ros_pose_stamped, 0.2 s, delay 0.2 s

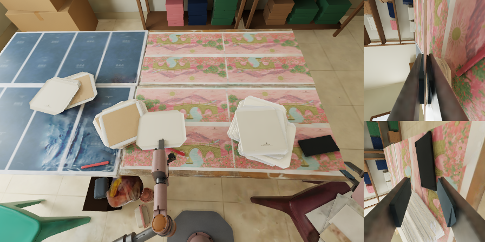R 442 -521 104, 79 -3 -61, -61 1 -79, 32. L 528 205 114, 96 11 -27, -27 -2 -96, 2. Camera 318 93 757, 44 4 -90, 3 -100 -3
right_pose: {position: {x: 0.4418, y: -0.5205, z: 0.1045}, orientation: {x: -0.627, y: 0.643, z: -0.321, w: 0.302}}
right_gripper: {position: 0.0319}
left_pose: {position: {x: 0.5281, y: 0.2048, z: 0.1141}, orientation: {x: -0.591, y: 0.535, z: -0.401, w: 0.452}}
left_gripper: {position: 0.0021}

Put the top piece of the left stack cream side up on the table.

right_pose: {position: {x: 0.4419, y: -0.5207, z: 0.1046}, orientation: {x: -0.627, y: 0.642, z: -0.320, w: 0.303}}
right_gripper: {position: 0.0325}
left_pose: {position: {x: 0.5137, y: 0.0985, z: 0.0899}, orientation: {x: -0.499, y: 0.643, z: -0.461, w: 0.354}}
left_gripper: {position: 0.0000}
